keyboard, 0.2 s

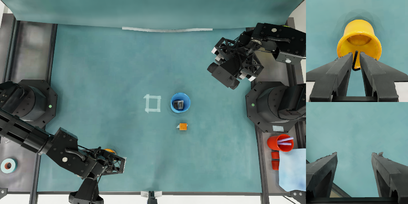R 260 633 251, 1 100 -2, -76 2 65, 40. L -151 695 -46, 0 100 0, -98 0 18, 7. Camera 788, 1 98 21, 100 -1 0

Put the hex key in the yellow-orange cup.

L> f21 w3 x7
